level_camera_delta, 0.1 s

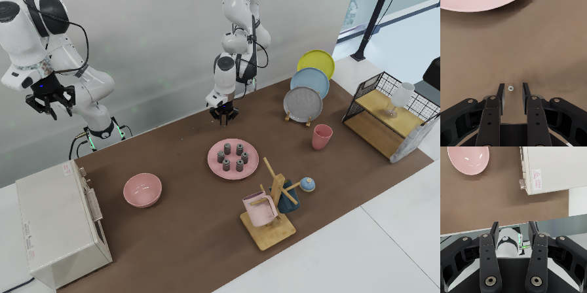R -508 690 691, 0 100 0, -94 0 -34, 44. L 16 1057 1005, -2 100 3, -100 -2 4, 25. Camera 1100, 0 78 63, 100 0 0

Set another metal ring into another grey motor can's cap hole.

R500500500500500500499 L504494511497500498501
